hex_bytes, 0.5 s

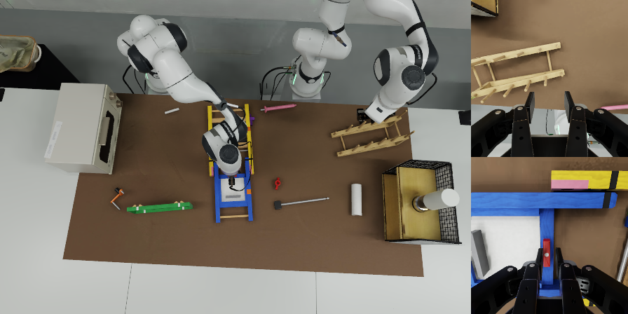R -22 1409 314, 0 100 0, -5 0 100, 19. L 511 1155 472, 0 100 0, -100 0 -2, 43. Camera 1449, 0 96 27, 100 0 0

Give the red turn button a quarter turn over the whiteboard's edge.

7FE7FD851800800800C6F80080080080080080083D
